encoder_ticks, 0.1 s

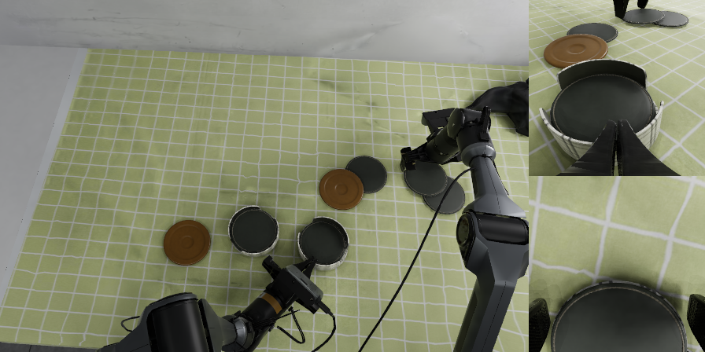R joints -7 137 -115 4 66 -21, 505 -333 19, 12 4 -99, 24 -97 -1, 97. L joints -69 114 -32 -32 -60 6, 233 -54 45, 71 -62 -34, -65 -76 1, 0. Camera 17 44 931, 43 1 -90, 5 -100 1
1973,3606,741,2095,2795,1807,97,1260,3345,1681,1687,1361,2117,0

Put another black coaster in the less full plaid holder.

1976,3598,775,2090,2768,1813,99,1258,3367,1687,1688,1400,2112,0
